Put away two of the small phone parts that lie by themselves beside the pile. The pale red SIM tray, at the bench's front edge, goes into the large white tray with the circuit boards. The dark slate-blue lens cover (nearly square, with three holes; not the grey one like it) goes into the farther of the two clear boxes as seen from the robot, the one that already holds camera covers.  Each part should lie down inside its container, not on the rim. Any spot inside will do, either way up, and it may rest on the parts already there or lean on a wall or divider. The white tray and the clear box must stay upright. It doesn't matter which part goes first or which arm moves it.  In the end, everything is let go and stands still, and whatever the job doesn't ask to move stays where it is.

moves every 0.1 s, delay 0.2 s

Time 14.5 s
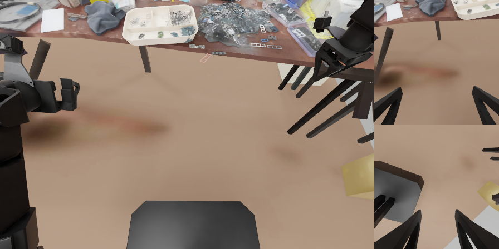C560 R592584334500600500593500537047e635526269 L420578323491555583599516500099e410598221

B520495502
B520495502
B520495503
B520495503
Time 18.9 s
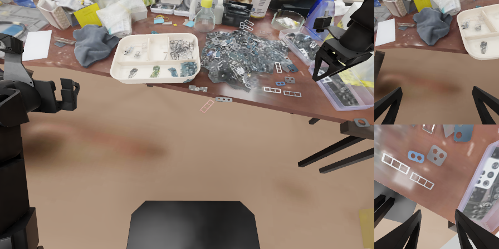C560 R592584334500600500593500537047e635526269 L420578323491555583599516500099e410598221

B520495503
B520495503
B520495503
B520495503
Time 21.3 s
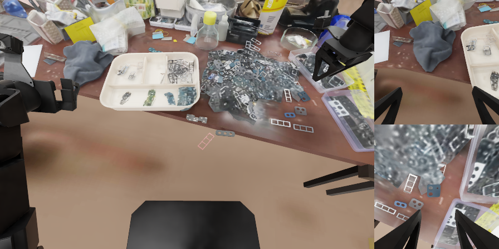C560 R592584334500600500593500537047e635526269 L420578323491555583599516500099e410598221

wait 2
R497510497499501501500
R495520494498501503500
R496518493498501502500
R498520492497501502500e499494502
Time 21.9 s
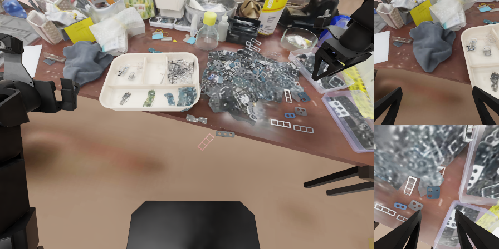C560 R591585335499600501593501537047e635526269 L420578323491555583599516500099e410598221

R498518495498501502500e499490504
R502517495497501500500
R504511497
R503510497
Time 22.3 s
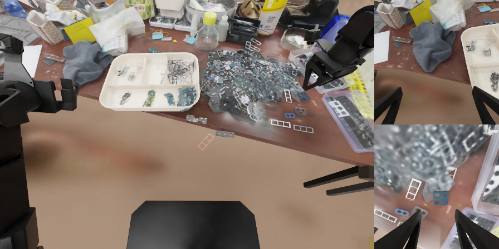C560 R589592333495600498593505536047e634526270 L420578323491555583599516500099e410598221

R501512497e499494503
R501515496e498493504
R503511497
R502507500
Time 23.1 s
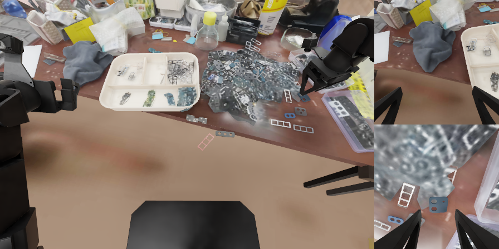C560 R590597333495600499594505534047e634524271 L420578323491555583599516500099e410598221

R500503499
R499500502
R499499502
R498500502
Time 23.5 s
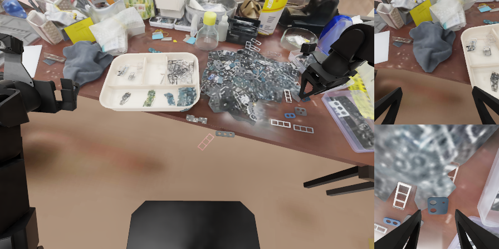C560 R591600331495600497594505534047e633524272 L420578323491555583599516500099e410598221

R498500501
R498500501
R498500501
R498500501
R498500501
R498500501
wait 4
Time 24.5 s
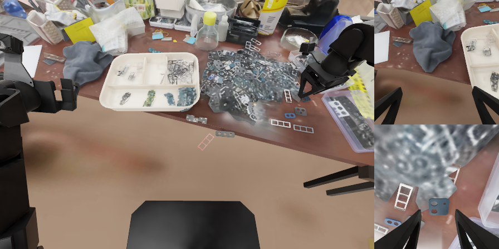C560 R590600332495600497594505535047e633524272 L420578323491555583599516500099e410598221

R500502500
R500504500
R500506499
R500507498
R500508497
R501510496
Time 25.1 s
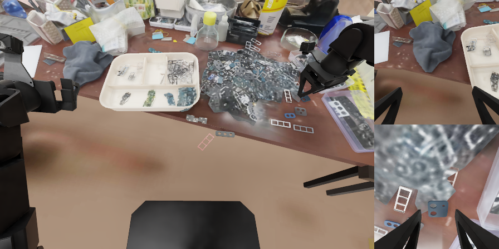C560 R590600333495600498594505534047e633524272 L420578323491555583599516500099e410598221

R501511496e498497503
R501511496e498496504
R501508497
R501509497
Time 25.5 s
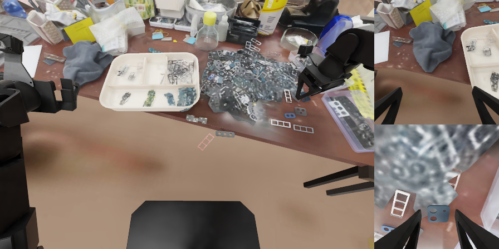C560 R590602333494600498594506534047e633524273 L420578323491555583599516500099e410598221

R500500500500500500500
R500500500
hold
hold
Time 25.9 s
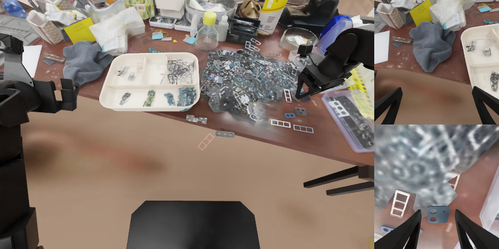C560 R590602333494600499594506534047e632523273 L420578323491555583599516500099e410598221

R500502499500500500495
R500501499500500500495
R500501499499500500495
R501501498499500500495
R501501499500500500495
R501501499500500499495
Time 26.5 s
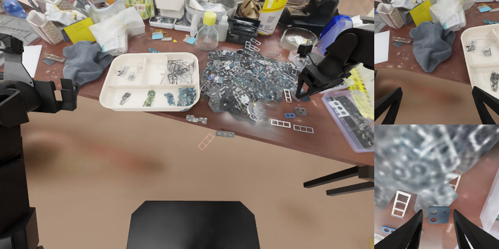C560 R590602333494600499594506535041e632523273 L420578323491555583599516500099e410598221

R501502498499500499495
R501501498500500500495
R501501498500500500495
R502502498499500499495
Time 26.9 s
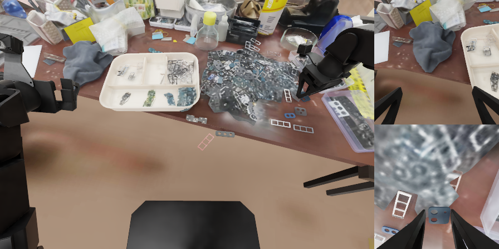C560 R589602333494600499594506535034e632523274 L420578323491555583599516500099e410598221

R502502497499500499495
R501501498500500500495
R501501498500500500495
R502502498499500500495
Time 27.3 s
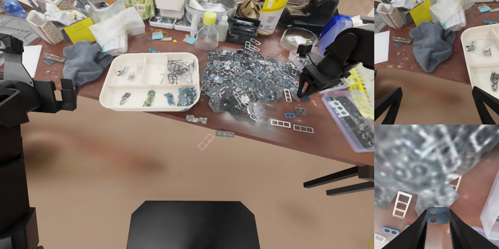C560 R589602333494600499594506535029e632523274 L420578323491555583599516500099e410598221

R502502497499500499508
R502502498
R501501498
R501501498
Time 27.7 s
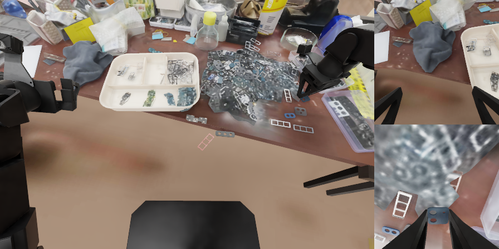C560 R589602333494600499594506535028e632523274 L420578323491555583599516500099e410598221

R500500500
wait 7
R500485499
R500470499
R503460505
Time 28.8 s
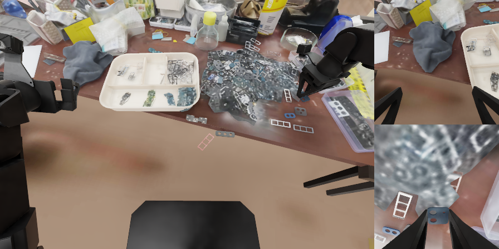C560 R590602333495600498594506534029e632523274 L420578323491555583599516500099e410598221

R507460505
R518472512502501500500
R526483520503501499500
R534494524502503498500e497489504
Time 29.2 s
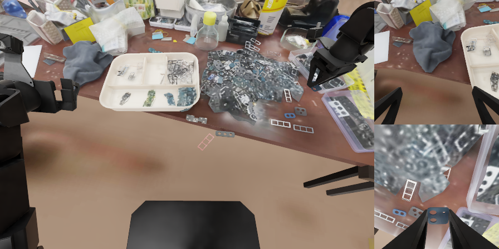C560 R591590335496600497593505536029e633518273 L420578323491555583599516500099e410598221

R536497526501503498500e494489507
R533498525501503498500
R527502522501503498500
R522503516
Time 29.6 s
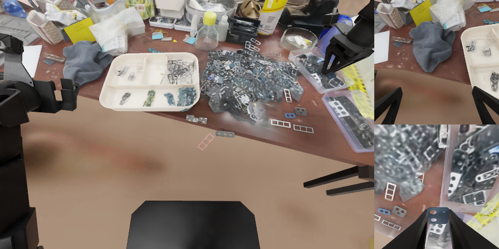C560 R602587343498600499593502536029e632514273 L420578323491555583599516500099e410598221

R515508511
R509513506e494498508
R506515503e494498508
R505512501
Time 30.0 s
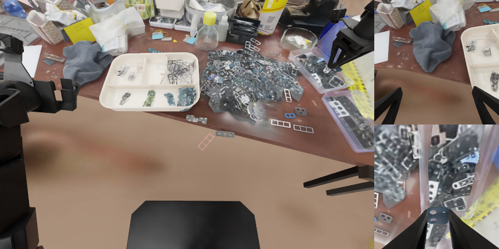C560 R609588349499600501594501534029e630514276 L420578323491555583599516500099e410598221

R504506505
R502506503
R501505501
R500508499
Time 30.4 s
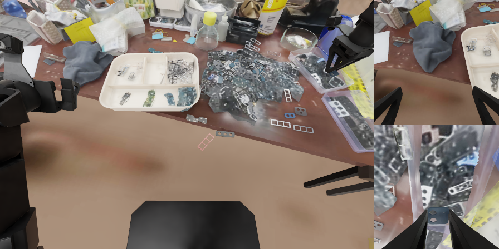C560 R611592350500600500594500534029e628514279 L420578323491555583599516500099e410598221

R500510499
R499510499e496499505
R499507499e496498504
hold
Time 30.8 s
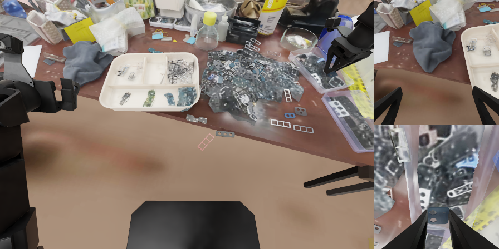C560 R611594350500600501594500534029e628515279 L420578323491555583599516500099e410598221

R500496503
R500497503
R500497502
R500498502
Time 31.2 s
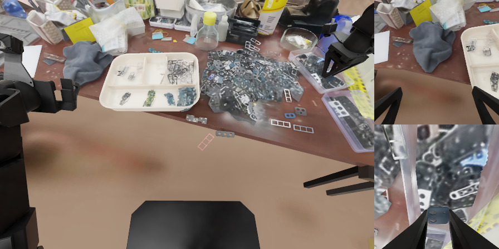C560 R611597349500600499594500534029e627515280 L420578323491555583599516500099e410598221

R499498502
R499497502
R499498502
R499498502
R499497502
R499498502
R499498502
R499497502
R499498502
R499498502
R499497502
R499498502
R499498502
R499498502
R499497502
R499497502
R499498501
R499498501
R499498501
R499498501500500500514
R499498501500500500511
R499498502501499500506
R499498502
hold
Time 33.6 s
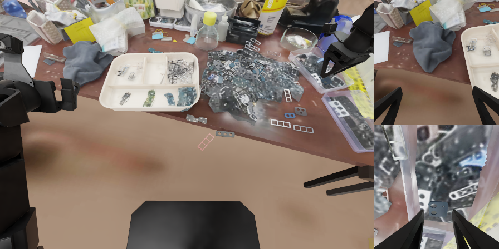C560 R611597349500600499594500534039e627515280 L420578323491555583599516500099e410598221

hold
R494477497
R488457494
R476459490502492502500
R471479483501486502500
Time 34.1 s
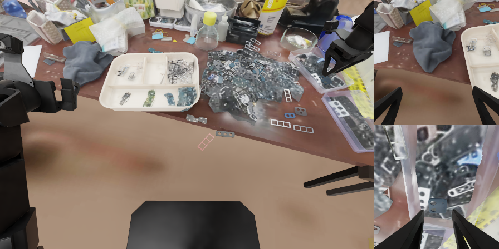C560 R611592349502600499594499533039e627513280 L420578323491555583599516500099e410598221

R469499476498481501500
R471503476498479500500
R474502478499480499500
R475501479500481499500e499491499
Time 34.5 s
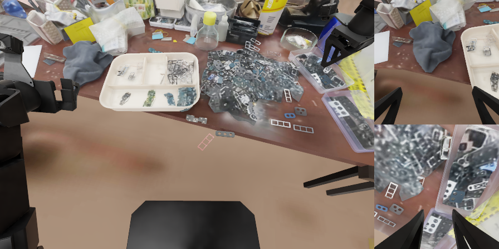C560 R599583345499600501586501551039e629508276 L420578323491555583599516500099e410598221

R474501479500480500500e498490501
R474501479499480499500
R472502480499480499500
R469502480499479499500
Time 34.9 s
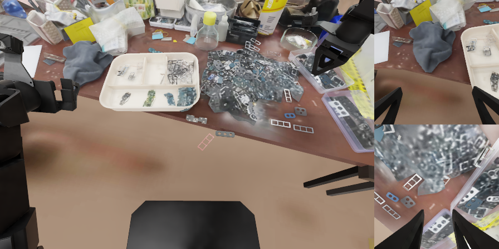C560 R589583338499600501569500572039e629506277 L420578323491555583599516500099e410598221

R468501481500478500500
R469501480500479500500
R470501480500480499500
R469501480500479499500
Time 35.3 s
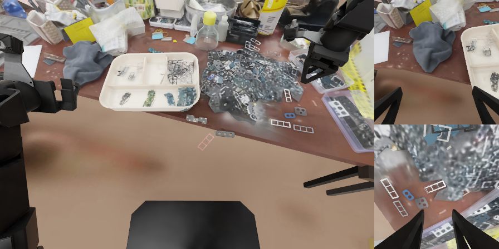C560 R578583332500600500547500588039e627505279 L420578323491555583599516500099e410598221

R468501480499478500500e487493513
R470501480499478500500e486492513
R472500481500479499500
R471501480500480499500
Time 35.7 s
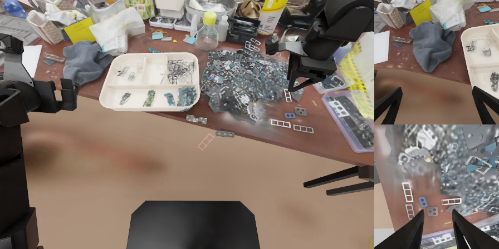C560 R566583326499600500521500598039e623504283 L420578323491555583599516500099e410598221

R471501480500479499500
R469501480500478500500
R470501480500479500500
R470502479499479500500
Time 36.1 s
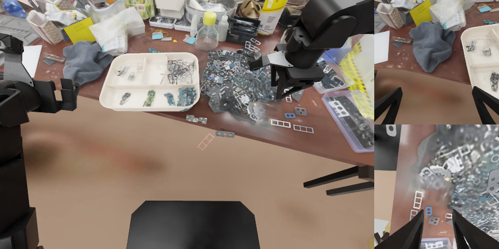C560 R555583319501600501493499600039e617503288 L420578323491555583599516500099e410598221

R469501480499479501500
R470502480500479500500
R471502479500480500500
R470503477499479500500
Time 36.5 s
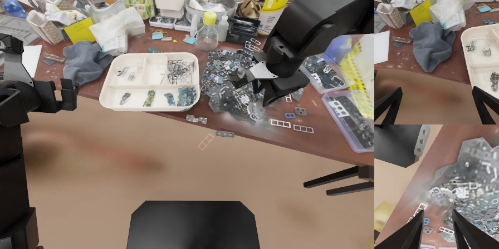C560 R544583314501600501465499594039e610502294 L420578323491555583599516500099e410598221

R470502479499479500500
R469502479499479500500
R470502479499479501500
R470502478499480501500e472510515
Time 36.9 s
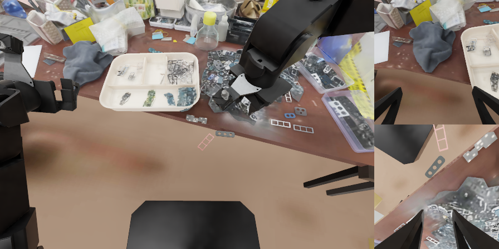C560 R533583307501600501441500581039e600502301 L420578323491555583599516500099e410598221

R469508478499488500500
R467513478499495500500
R471514478
R483510483
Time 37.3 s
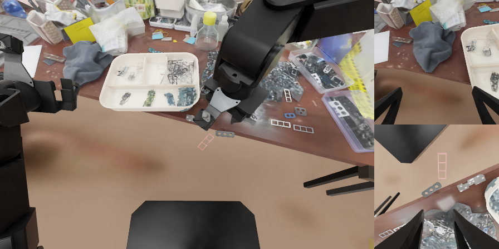C560 R520584301501600502426499568039e589505306 L420578323491555583599516500099e410598221

R494514489
R499519493
R500522494
R500519495
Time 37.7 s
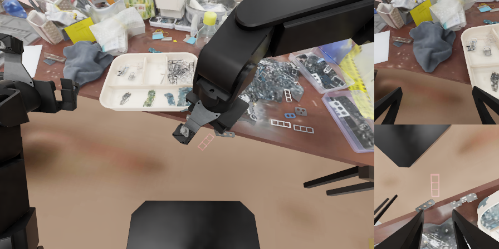C560 R514588297500600502425499566039e582509310 L420578323491555583599516500099e410598221

R499514497
R499512499
R500512498
R500512498
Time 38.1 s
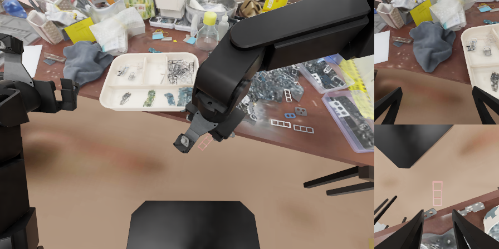C560 R513594296500600501424499565039e581514310 L420578323491555583599516500099e410598221

R500512498
R500512499
R500509499
R501506498
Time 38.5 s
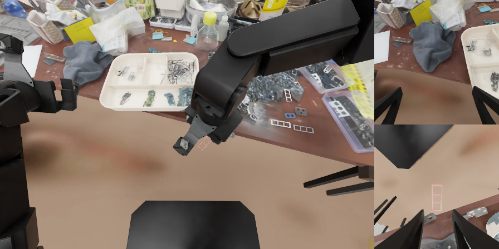C560 R513597296500600501424499565039e580516311 L420578323491555583599516500099e410598221

R500504498
R500504498
R500503498
R501503498
R501503498
R501503498
R501504498
R501504498
R501503499
R501502499
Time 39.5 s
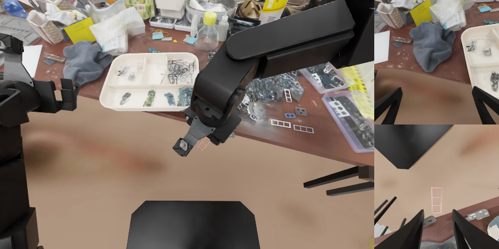C560 R513598296500600501424500565039e580517311 L420578323491555583599516500099e410598221

R501502499
R501502499
R501502499
R501502499
R501502499
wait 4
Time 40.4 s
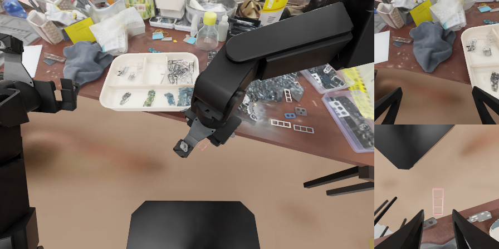C560 R513598295501600500424500565039e580518311 L420578323491555583599516500099e410598221

R500502500
R499504499
R499505499
R499505499
R498505500
R498505499
